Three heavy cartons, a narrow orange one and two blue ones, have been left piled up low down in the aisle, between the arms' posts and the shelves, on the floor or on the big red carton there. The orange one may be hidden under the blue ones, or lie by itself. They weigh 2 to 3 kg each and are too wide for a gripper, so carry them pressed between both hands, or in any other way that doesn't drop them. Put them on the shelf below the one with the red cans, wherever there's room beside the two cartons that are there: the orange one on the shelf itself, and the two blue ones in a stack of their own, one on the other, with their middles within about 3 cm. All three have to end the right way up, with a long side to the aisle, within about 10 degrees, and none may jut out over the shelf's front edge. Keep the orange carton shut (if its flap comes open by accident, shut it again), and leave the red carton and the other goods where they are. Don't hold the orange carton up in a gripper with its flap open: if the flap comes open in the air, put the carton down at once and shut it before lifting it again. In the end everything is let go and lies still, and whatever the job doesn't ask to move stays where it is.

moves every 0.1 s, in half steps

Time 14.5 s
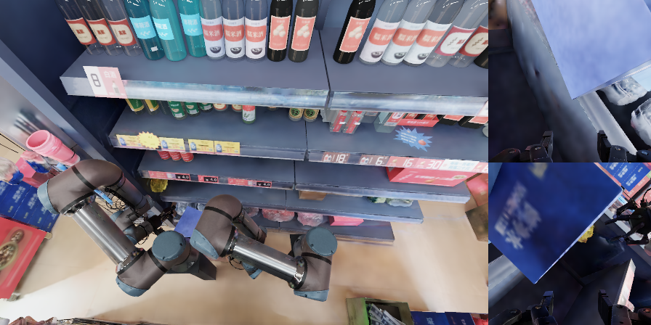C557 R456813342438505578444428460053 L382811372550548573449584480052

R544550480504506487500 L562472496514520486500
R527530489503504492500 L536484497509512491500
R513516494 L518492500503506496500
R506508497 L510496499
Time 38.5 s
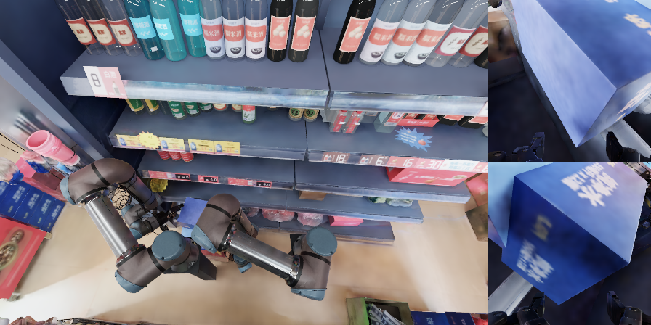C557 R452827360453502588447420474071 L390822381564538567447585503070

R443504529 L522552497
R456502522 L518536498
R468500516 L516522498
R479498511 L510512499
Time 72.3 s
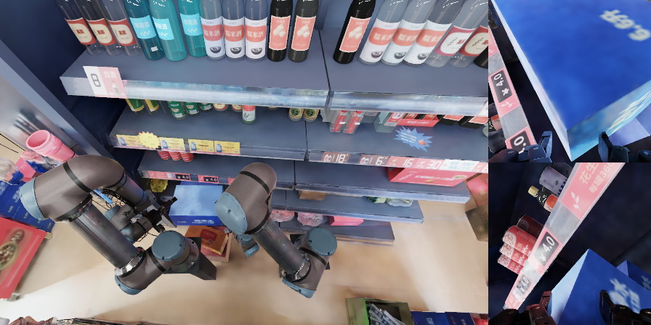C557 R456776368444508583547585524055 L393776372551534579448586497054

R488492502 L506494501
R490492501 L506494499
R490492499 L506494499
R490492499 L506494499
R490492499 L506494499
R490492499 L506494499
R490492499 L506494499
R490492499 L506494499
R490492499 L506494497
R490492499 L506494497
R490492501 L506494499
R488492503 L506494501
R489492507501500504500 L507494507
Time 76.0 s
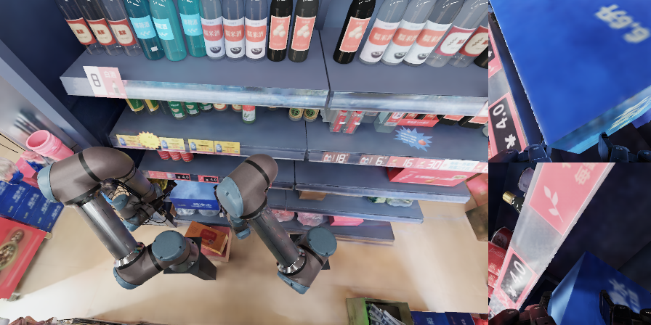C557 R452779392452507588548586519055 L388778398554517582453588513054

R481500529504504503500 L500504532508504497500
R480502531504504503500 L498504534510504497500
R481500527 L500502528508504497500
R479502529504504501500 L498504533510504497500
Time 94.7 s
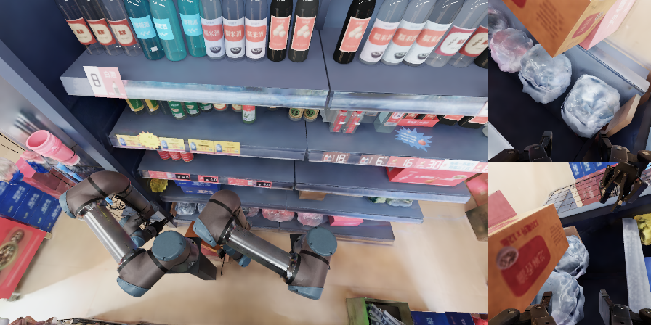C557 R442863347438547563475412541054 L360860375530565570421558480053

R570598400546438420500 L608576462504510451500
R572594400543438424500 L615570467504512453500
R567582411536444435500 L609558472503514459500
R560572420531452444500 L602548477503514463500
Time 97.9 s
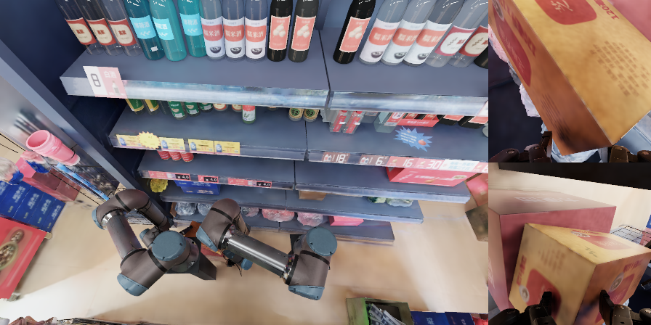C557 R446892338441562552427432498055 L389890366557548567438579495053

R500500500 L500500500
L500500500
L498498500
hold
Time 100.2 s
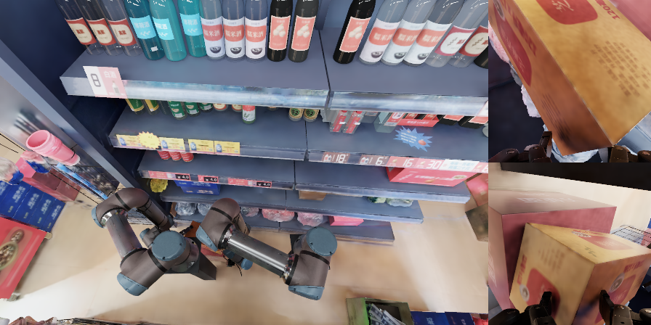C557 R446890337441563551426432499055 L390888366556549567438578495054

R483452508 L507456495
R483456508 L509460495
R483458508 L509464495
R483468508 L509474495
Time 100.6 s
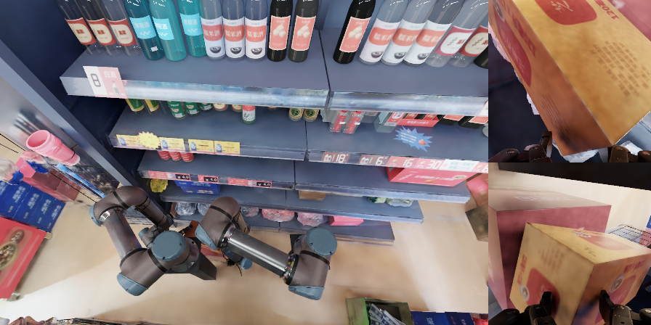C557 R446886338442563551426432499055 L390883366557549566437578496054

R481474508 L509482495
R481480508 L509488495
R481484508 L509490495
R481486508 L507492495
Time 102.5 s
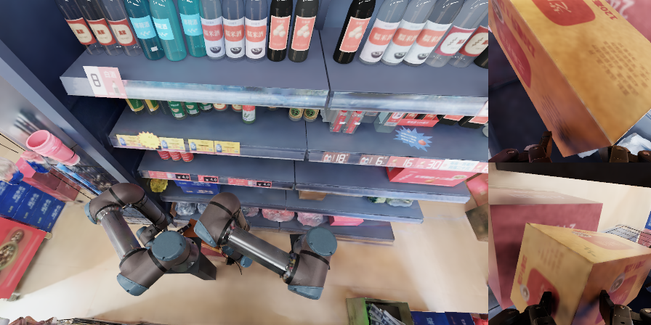C557 R446878338441564550426433499055 L390875366556549567437578496054

R485386524503492506500 L508394485500496498500
R485376526503490506500 L508384485
R489370528503490506500 L512380484500496498500
R490366532503490506500 L514376486
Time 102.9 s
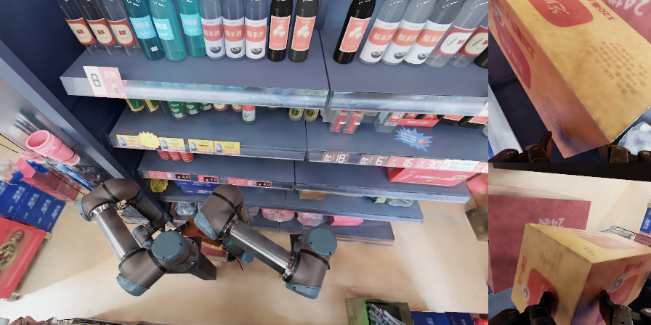C557 R447865340440564548426433496055 L390862365555549568437577496054

R494364533503492506500 L519376490
R498364534503492506500 L523376493
R505366538503494506500 L530378498498500498500
R509368541503494506500 L537378503498502500500
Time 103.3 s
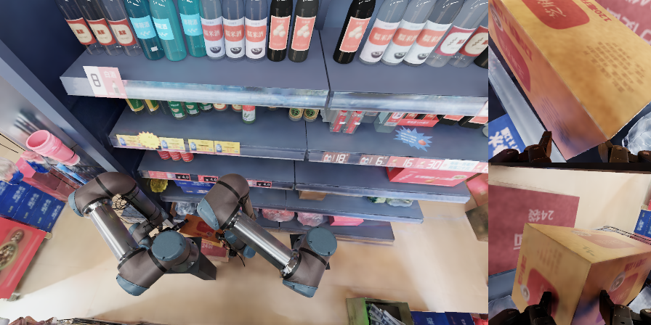C557 R449851343439564546426433494055 L391848365554549569436577496054

R515372542503494506500 L543382509
R522374544503496506500 L548382510498506500500
R526376547503496506500 L554386515496506501500
R530378549503498506500 L559388517496508501500
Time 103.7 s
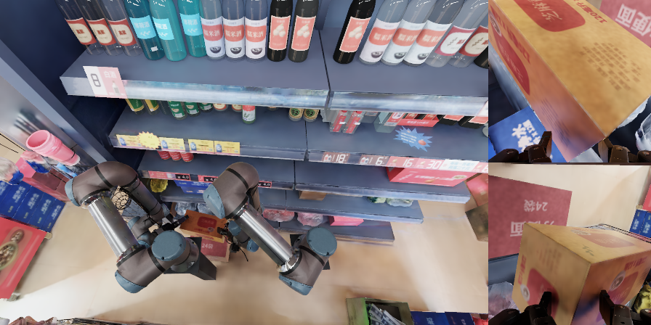C557 R453837348438564545426433494055 L395835367554550568435576496054

R537382550503498506500 L563390520496510501500
R541384549 L569392521496510501500
R546388549 L573396523496510501500
R551390550502498504500 L578398524496510501500
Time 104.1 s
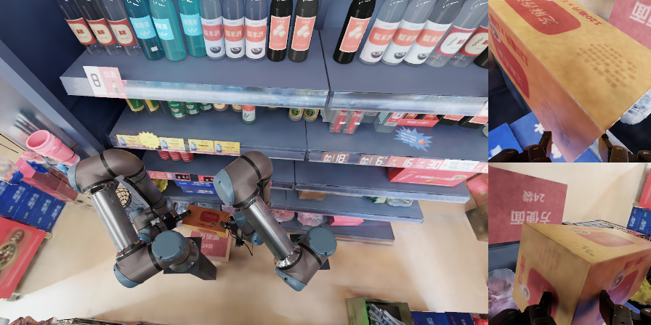C557 R460825353438564545426433494055 L401822371556552565433574498054

R555396550 L582402524496510501500
R556400547502498502500 L584406524496512501500
R558408547 L583414522496512501500
R558414545502500500500 L583420522496510501500
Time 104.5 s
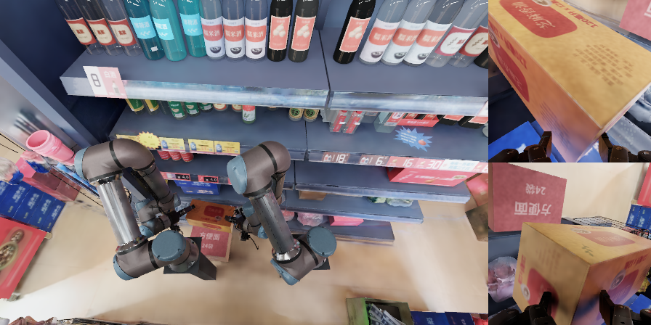C557 R468814358438565544426433494055 L410812375557553562432573500054

R558420543 L583426520496510501500
R558426541 L581432520496510501500
R557432537 L581436518496510501500
R557436535500498502500 L579440516496510501500
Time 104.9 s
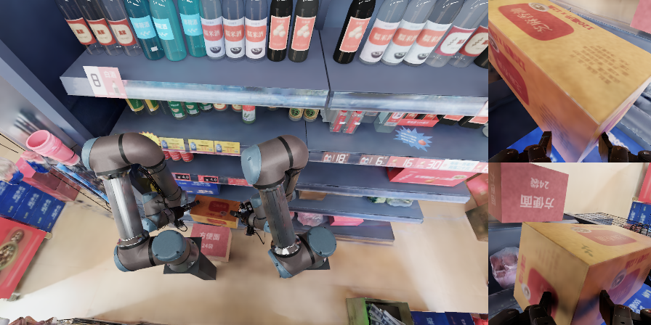C557 R476806362439565545425434495055 L418804379559555560431572501054

R557442533 L578444514496508502500
R556444531 L578448514496508502500
R550452528500498500500 L572454511496506502500
R545456524 L564460510498506500500
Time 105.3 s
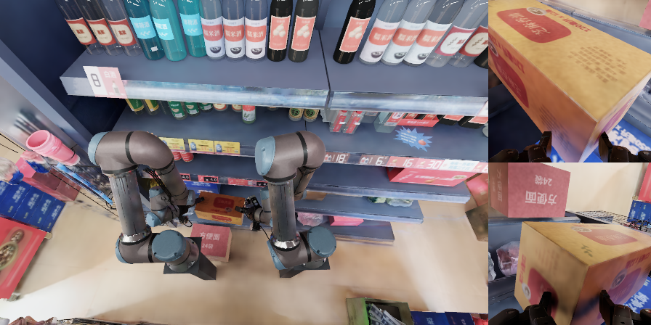C557 R484800366439566544425434496055 L426798381559557557430571501054

R541462521 L559466507498506500500
R528470515 L545474502498506498500
R526474513 L543476503
R526474513500498502500 L543476503
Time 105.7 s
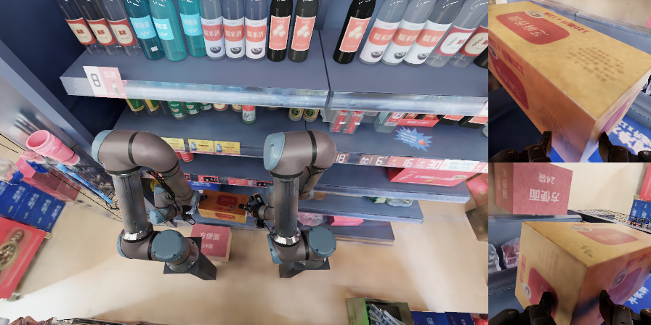C557 R488797368440567544424435496055 L431795383559558556429571502054

R528476513 L543476505498506500500
R530474512 L545476504
R532474512498498502500 L547474506
R530476510 L543476505
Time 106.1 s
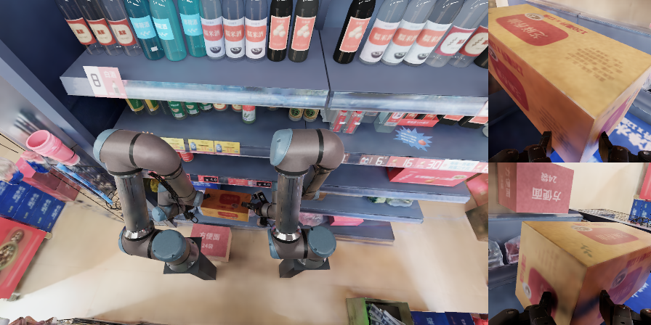C557 R493794369440567544424435496055 L435793384559559555429570502054

R532476510 L543476505
R532476510498496500500 L545476506498504500500
R527478509 L539480505
R529478508 L541480505
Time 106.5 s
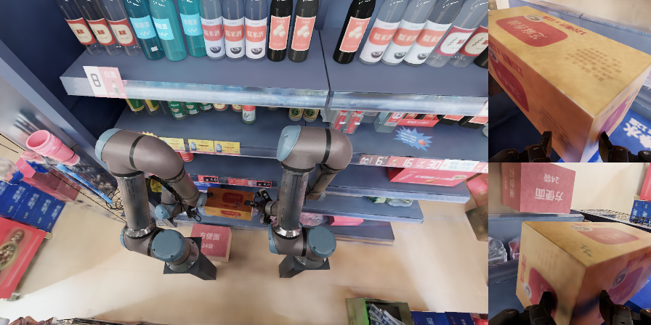C557 R497792371440568543424435497055 L439791384559559554428570502054

R530476510 L543480507
R525480509 L539482505
R527480509 L541482505500504500500
R529480508498498500500 L543480505
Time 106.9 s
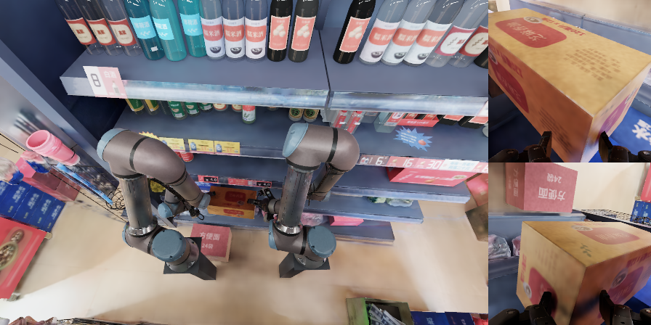C557 R501790372440568542424436496055 L443789385559560554428569502054

R525482505 L537482503
R527482505 L541482505
R529480506 L543480505
R525482507 L537484503
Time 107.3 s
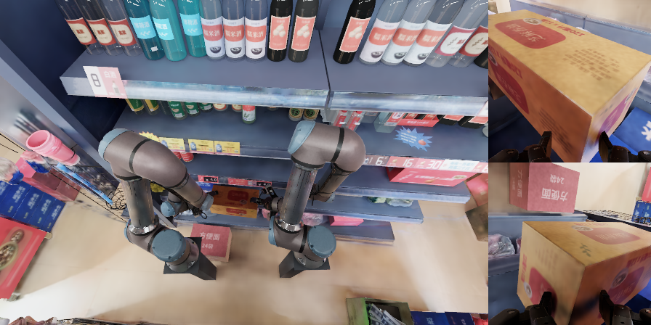C557 R505789373441569541423436497055 L447787386559560553428569502054

R527482507 L541482503500502500500
R529482504 L543482505
R523484503498498502500 L539484503
R525484503 L539484503
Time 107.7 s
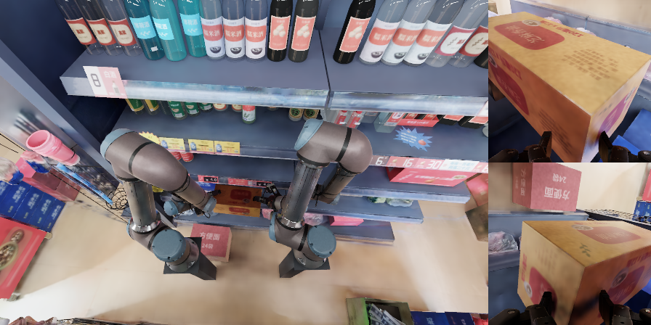C557 R509787374441569541423436497054 L451786386559561553427568502054

R522484501 L539486503
R525486503 L539484503
R516488502 L533488502
R516488500498500502500 L533488502
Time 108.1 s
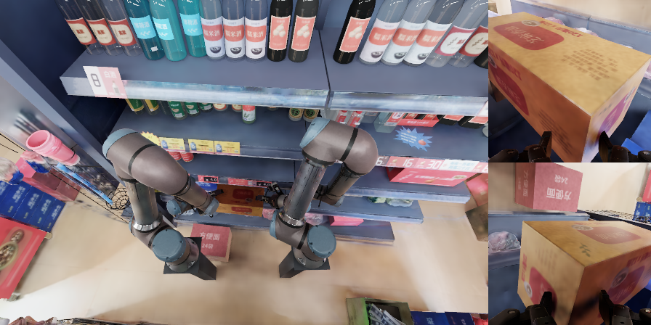C557 R513786375441570540423436497054 L455785386559561553427568502054

R514488500 L531488502500502500500
R514488500 L531488502
R514488500 L531488502
R512490498498498500500 L531488504
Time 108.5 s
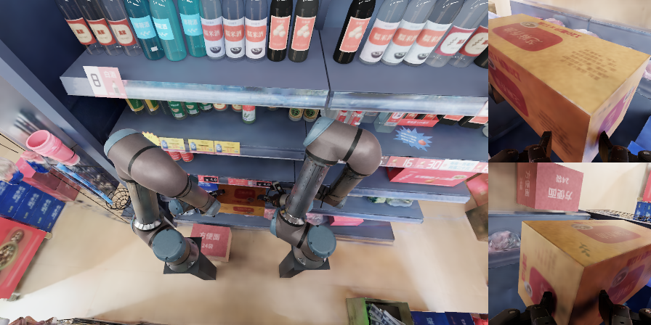C557 R515785375441570540423436497054 L457785386558562552426568502054

R512490498 L529488504
R510492499 L527488503
R510492499 L527488503
R508492499 L527488503
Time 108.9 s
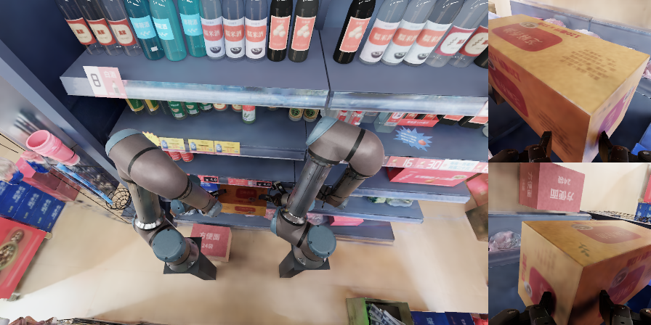C557 R517785375441571540422437497055 L459784386558563552426567502054

R508492499 L525488503
R506492497 L523490503
R504492498 L523490503
R502494498 L519490504
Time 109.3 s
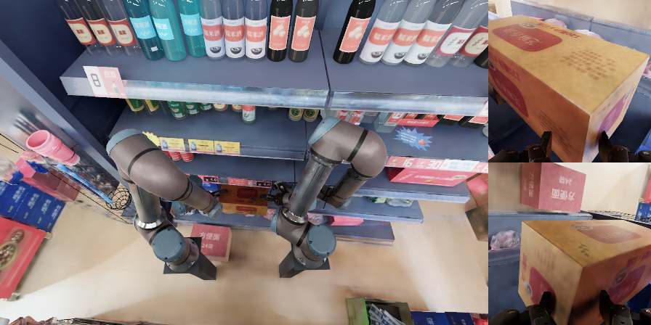C557 R519784376441571540422437497055 L461784386558563552426567502054

R499494496 L519490504
R499494496 L519490504
R499494496 L519490504
R499494496 L519490504
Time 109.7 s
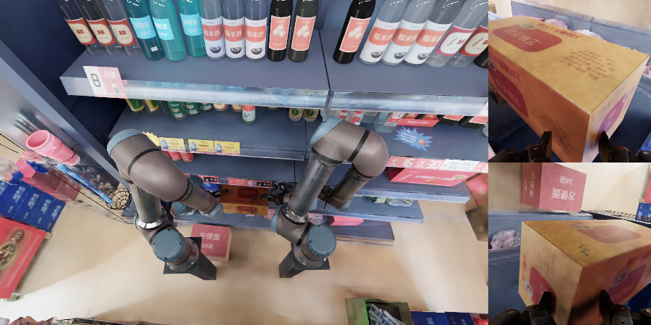C557 R520784376441571540422437497055 L462783386558563552426567502054

R499494496 L519490504
R499494496 L519490504
R499494496 L521492503
R498494496 L519492504
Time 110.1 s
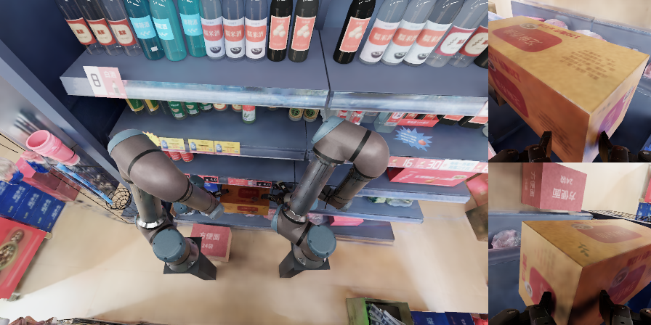C557 R521784376441571540422437497055 L462783386558563552426567502054

R498494496 L519492504
R498492496 L519490504
R498492496 L519490504
R496492497 L519490504
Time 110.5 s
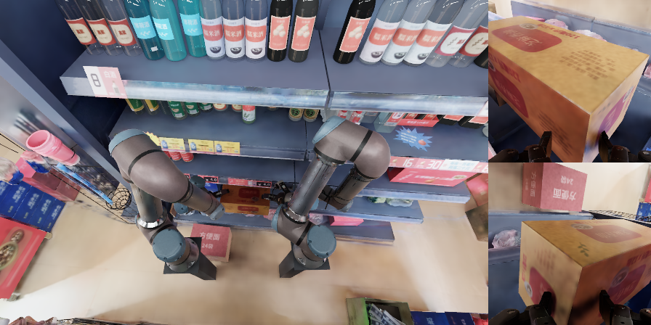C557 R521784376442571540422437497055 L463783385558563552426567502054

R496494497 L517490504
R493494495 L515492504
R493494495 L515492504
R493494495 L513492504
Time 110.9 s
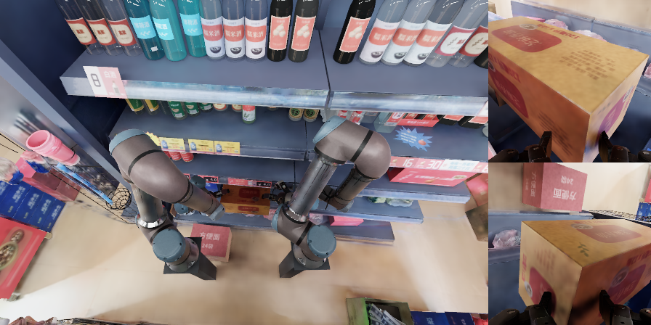C557 R522784376442571540422437497055 L463783385558563552426567502054

R491494495 L513492504
R491496495 L513492504
R491496495 L513492504
R491496495 L513492504
R491496495 L513492504
R491494495 L513492504
R492494497 L513492504
R494494497 L515490504
R496494497 L517490506
R501492496498498502500 L523490505504500498500
R508492497 L529488504
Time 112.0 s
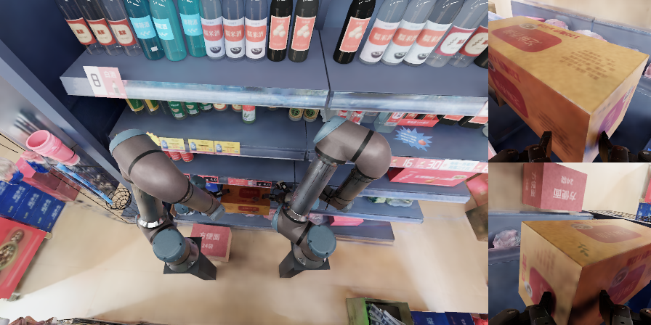C557 R522783376441571539422437497055 L464783386558563552426567502054

R516490496 L537486503
R522490495 L543486503
R528488495 L548484500
R531488494 L554484499
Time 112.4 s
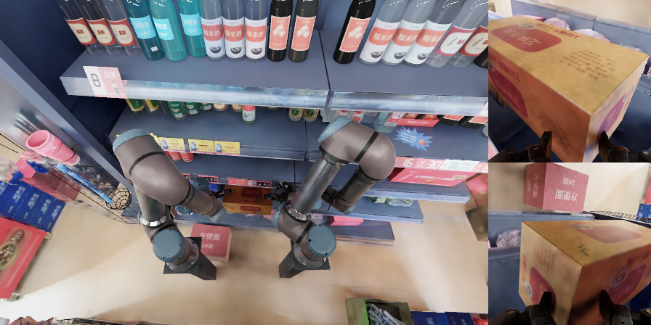C557 R525783376441571539422437497055 L467782385557563553425567502054

R530488494 L550484500
R530490494 L552486499502500498500
R531490494 L554486499
R533490494 L556486499504498498500
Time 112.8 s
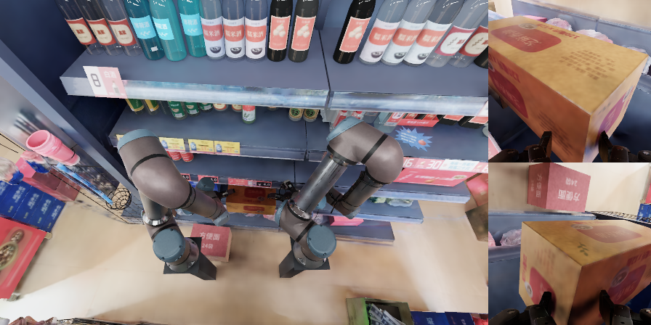C557 R530782376441571539422438497055 L472782385557563553425566502054

R535490493 L558486499
R537490493 L560486498
R537490493499502504500 L562486498
R528492495 L550488500
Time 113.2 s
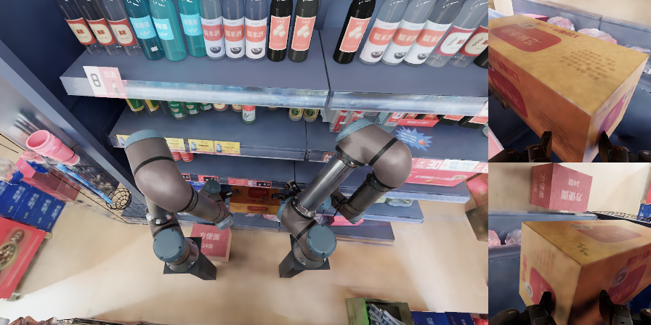C557 R535782375441571539422437497055 L477781384556563554425566502054

R528492495 L552488497
R530492494 L552490497501498496500
R533492494501502504500 L556490497
R526492495 L550492498
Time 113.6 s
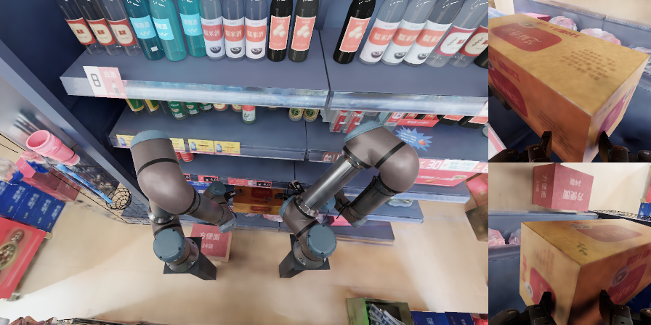C557 R540781375442571539422437498055 L482781384556562555425566501054

R528494495503502506500 L552492497503500496500
R530496494503502506500 L554494497
R533496494503504506500 L558494499
R525496493503502506500 L550494500
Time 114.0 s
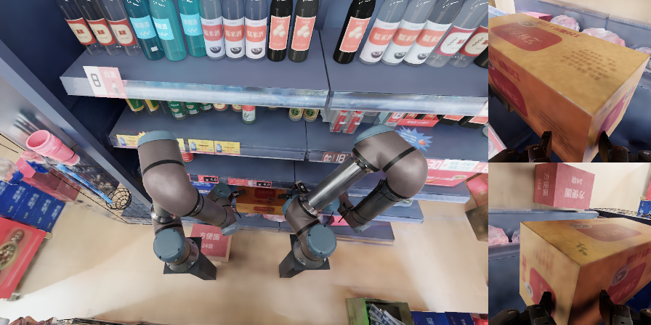C557 R544782374441570541423437498055 L486781384555562556425566501054

R527496493503504506500 L552496499503500496500
R527498493503504508500 L554498497
R531498492505504507500 L556500497
R533502490505506509500 L558502497503498496500
